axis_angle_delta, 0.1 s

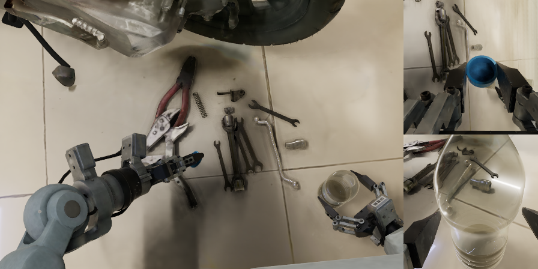R 295 -235 65, 76 49 -42, 54 -84 0, 87. L 353 48 174, 36 -75 -56, -3 -61 79, 30. Camera 101 58 1202, 28 -3 -96, -10 -100 0

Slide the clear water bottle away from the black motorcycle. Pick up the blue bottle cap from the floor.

right position: -0.6 -0.2 1.1; rotation: 0.53 -0.20 -0.82 0.2; gripper: 8.8
left position: -0.2 -3.0 1.1; rotation: -0.84 0.39 -0.38 5.2; gripper: 0.0
